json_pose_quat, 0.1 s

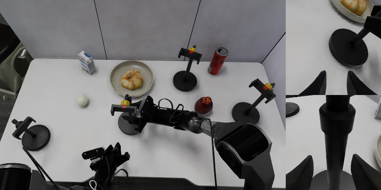R 344 70 114, 29 88 -37, 95 -31 2, 44. L 209 113 88, 83 -8 -55, 19 -89 42, 23. Camera -9 -4 846, 51 2 -86, 4 -100 -1
{"right": {"position": [0.344, 0.070, 0.114], "rotation": [0.324, -0.667, -0.491, -0.457], "gripper": 0.044}, "left": {"position": [0.209, 0.113, 0.088], "rotation": [0.145, 0.861, 0.184, 0.452], "gripper": 0.023}}

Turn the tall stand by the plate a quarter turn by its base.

{"right": {"position": [0.341, 0.065, 0.092], "rotation": [0.314, -0.682, -0.496, -0.436], "gripper": 0.052}, "left": {"gripper": 0.022}}
